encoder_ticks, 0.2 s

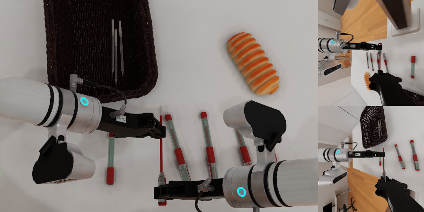R joints 31 79 -140 -109 83 39 47, 214 1 139, -1 71 -70, 2 -70 -71, 13. L joints -43 -84 -48 -81 74 -50 154, 315 12 138, 0 -72 -70, -3 70 -71, 3. Camera 150 -2 848, 28 2 -96, 2 -100 -1
2395,2949,454,806,2992,2489,2588,13,1563,1095,1498,1124,2888,1474,3804,3

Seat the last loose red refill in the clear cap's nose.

2395,2949,454,806,2992,2489,2588,0,1582,1109,1511,1072,2910,1498,3772,0
